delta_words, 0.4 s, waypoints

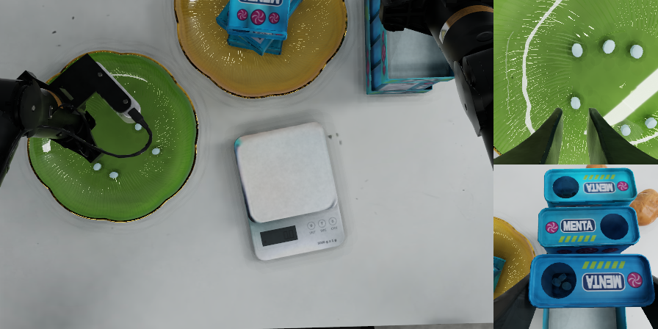R 201 614 208, 1 78 62, 100 -4 3, 80. L -254 757 64, 3 100 1, 68 -1 -73, 19. Camera 805, -2 100 0, 100 2 0

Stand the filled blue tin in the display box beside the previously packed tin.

R left 1 down 9 away 3 tipaway 1 close 7 L right 0 tipaway 0 open 1
